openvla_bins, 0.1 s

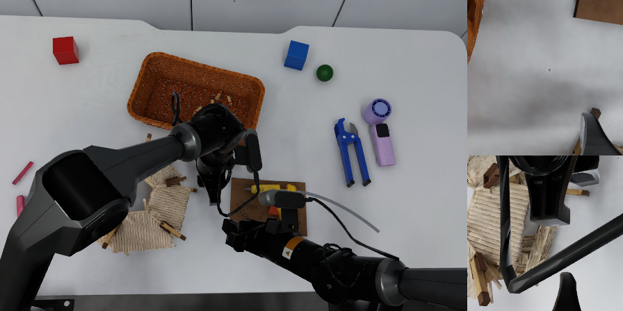R 12 131 741, -61 -18 77, 76 12 64, 50. L -54 47 840, -15 40 91, 12 92 -38, 26. Camera 862, 7 -38 -92

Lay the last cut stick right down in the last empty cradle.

128 128 128 128 128 128 127 127 129 129 128 127 129 69
